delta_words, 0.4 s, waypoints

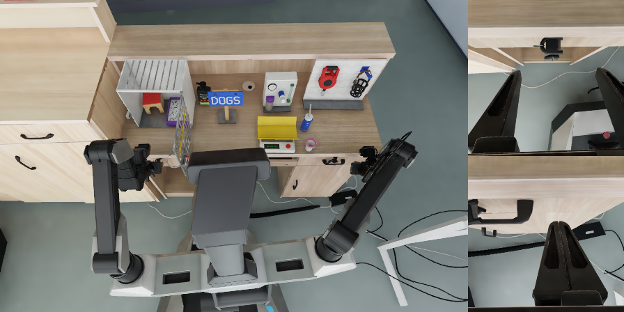R 523 1038 498, 0 70 71, 100 0 0, 0. L -357 988 477, -1 75 66, 100 0 2, 65. Camera 997, -1 89 46, 100 2 0

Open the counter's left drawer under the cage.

L left 3 down 52 away 31 tipnear 1 cw 1 open 1
